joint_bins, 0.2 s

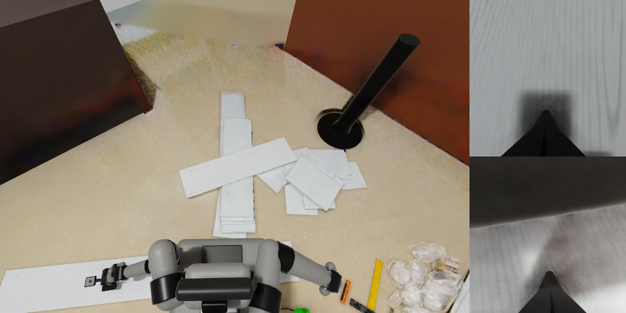R joints 13 73 -50 -71 -1 -57 -16, 87 -276 19, 15 78 -60, 98 -19 0, 0. L joints -1 1 101 -69 -3 27 -3, 10 635 20, -10 67 -73, 99 14 0, 0. Camera 34 -36 1331, 49 -3 -87, -2 -100 2

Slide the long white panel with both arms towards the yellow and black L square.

129 128 130 132 130 126 128 0 126 123 131 123 127 130 130 0
